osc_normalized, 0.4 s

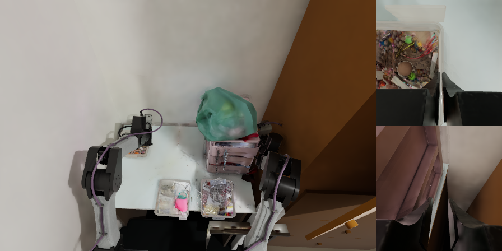R 554 -333 68, 95 24 -22, 22 -97 -10, 24. L 531 203 40, 70 -2 -72, -4 -100 0, 3. Camera -92 -40 868, 67 3 -74, 4 -100 -1

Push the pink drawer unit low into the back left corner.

[-0.001, 0.001, -0.005, -0.006, 0.000, -0.001, 0.43, 0.000, 0.000, 0.000, 0.000, 0.000, 0.000, 1.00]
